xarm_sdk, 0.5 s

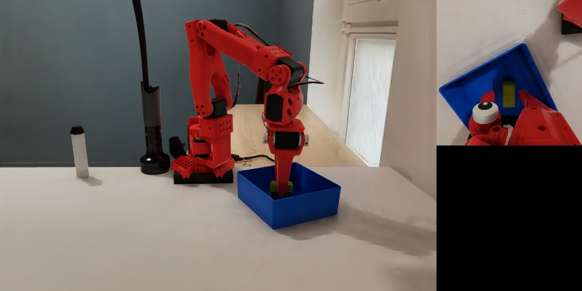R 102 116 37, -3 -3 -100, -99 12 3, 31. Camera 584 13 242, -95 2 -30, 3 100 -1
arm.set_servo_cartesian([101.8, 115.5, 36.9, 178.3, -1.8, -96.8])
arm.set_gripper_position(232)

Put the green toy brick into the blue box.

arm.set_servo_cartesian([103.6, 117.9, 83.2, 178.5, -1.6, -96.8])
arm.set_gripper_position(229)
